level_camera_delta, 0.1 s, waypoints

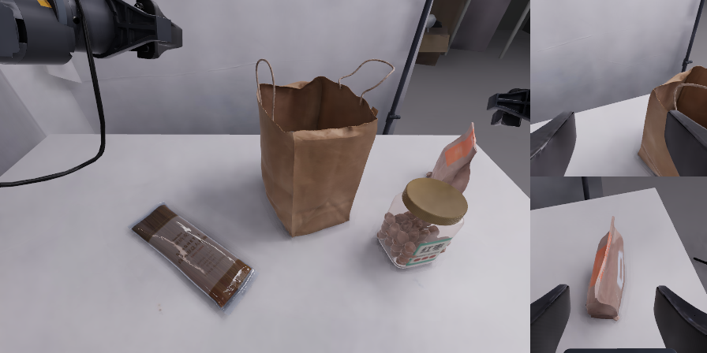R 424 230 382, 22 68 70, 95 0 -30, 60. L -147 85 367, 36 35 87, 92 -1 -38, 61. Camera 479, -1 67 74, 100 2 0

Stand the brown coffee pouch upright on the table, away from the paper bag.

done
